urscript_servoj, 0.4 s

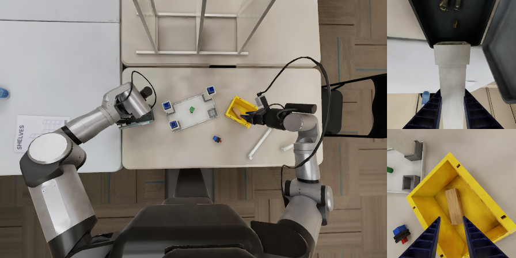R joints -21 -51 7 -82 -77 74 -110, 398 -309 74, 28 46 -85, 40 -86 -33, 40. L joints -75 49 -86 -76 64 97 120, 383 373 110, -12 60 -79, -99 -17 2, 34. Camera 299 0 849, 2 -4 -100, 0 -100 4
servoj([-0.3611, -0.8865, 0.1175, -1.4362, -1.3464, 1.2896, -1.9269]) # right
rq_move(156) # right
servoj([-1.3009, 0.8531, -1.4958, -1.3220, 1.1146, 1.6918, 2.0868]) # left
rq_move(171) # left

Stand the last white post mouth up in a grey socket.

servoj([-0.2824, -0.9557, 0.0274, -1.5673, -1.4097, 1.3219, -1.8682]) # right
rq_move(153) # right
servoj([-1.3462, 0.9457, -1.5352, -1.4048, 1.1688, 1.6726, 2.0957]) # left
rq_move(255) # left
